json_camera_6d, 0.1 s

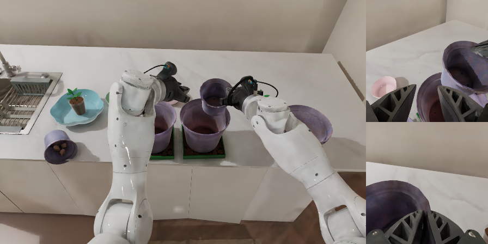R 165 -118 901, -28 -43 86, 96 -20 22, 3. L -2 -116 852, 49 -18 85, 79 51 -34, 27. Camera 877, 2 -67 -74
{"right": {"position": [0.165, -0.118, 0.901], "rotation": [-0.081, -0.882, -0.465, 0.955, -0.202, 0.216], "gripper": 0.003}, "left": {"position": [-0.002, -0.116, 0.852], "rotation": [0.372, -0.841, -0.393, 0.789, 0.509, -0.345], "gripper": 0.027}}

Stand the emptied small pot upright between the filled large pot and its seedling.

{"right": {"position": [0.185, -0.129, 0.908], "rotation": [-0.031, -0.903, -0.429, 0.978, -0.116, 0.173], "gripper": 0.000}, "left": {"position": [-0.033, -0.100, 0.859], "rotation": [0.468, -0.787, -0.402, 0.748, 0.595, -0.295], "gripper": 0.028}}
